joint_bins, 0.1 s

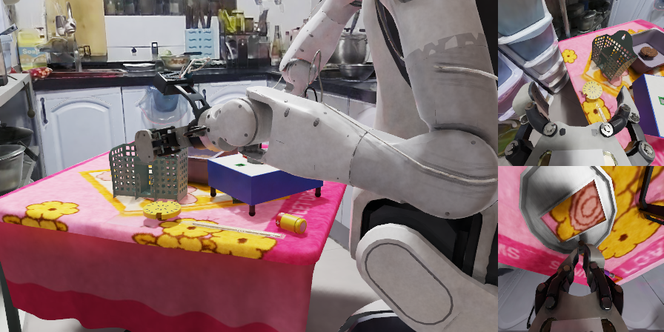R joints 18 -74 -94 -71 33 -28 19, 487 -345 46, 9 5 -99, 73 -68 3, 7. L joints 112 -79 -89 -121 79 -2 -26, 454 247 193, 95 -13 -29, -13 -99 0, 126. Camera -159 890 395, 52 -81 -28, -84 -54 0

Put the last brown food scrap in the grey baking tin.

127 125 127 131 118 122 125 30 128 128 128 128 128 128 128 255
